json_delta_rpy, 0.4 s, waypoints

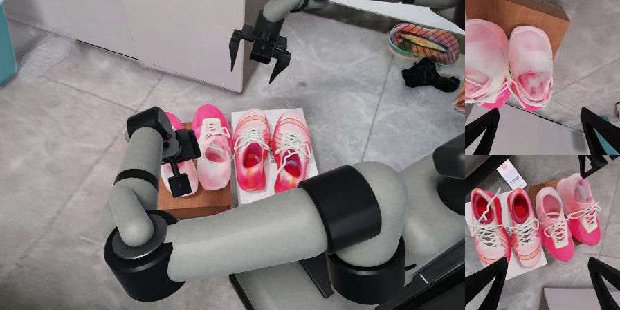R 469 16 450, -12 38 -92, 66 72 21, 89. L 444 258 311, 35 -5 -94, 17 98 1, 89. Camera -66 379 1077, 48 -28 -83, -50 -87 0

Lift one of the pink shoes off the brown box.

{"right": {"position": {"x": -0.4, "y": -0.4, "z": -0.4}, "rotation": {"roll": -0.3, "pitch": 0.1, "yaw": 0.3}}, "left": {"position": {"x": 14.7, "y": -13.1, "z": -53.4}, "rotation": {"roll": -3.1, "pitch": -12.0, "yaw": 0.5}}}
